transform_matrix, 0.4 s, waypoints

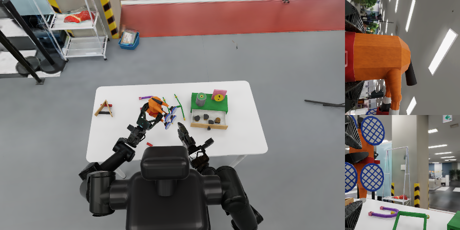R 417 -59 206, 89 46 -1, 0 -1 -100, 88. L 523 50 264, 71 -58 40, -63 -77 0, 72. Camera -96 -15 1280, 47 -2 -88, -3 -100 0
right matrix: 0.457 -0.004 0.889 0.417 -0.889 -0.005 0.457 -0.059 0.003 -1.000 -0.006 0.206; gripper: 0.088
left matrix: -0.310 -0.632 0.710 0.523 0.255 -0.775 -0.579 0.050 0.916 0.002 0.401 0.264; gripper: 0.072

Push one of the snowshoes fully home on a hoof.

right matrix: 0.455 -0.005 0.890 0.414 -0.890 -0.003 0.455 -0.060 0.001 -1.000 -0.006 0.205; gripper: 0.086
left matrix: -0.310 -0.632 0.710 0.523 0.256 -0.775 -0.578 0.050 0.915 0.003 0.402 0.264; gripper: 0.031
